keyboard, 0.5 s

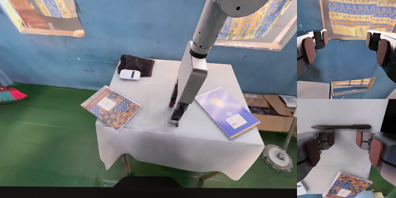R 102 489 341, -11 99 1, -17 -1 -99, 64. L -831 395 597, 26 -17 95, -5 -98 -17, 102. Base. Head 0 50. Camera 503, 0 76 65, 100 0 0

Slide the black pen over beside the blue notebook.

R> d26 s5 q2 z2
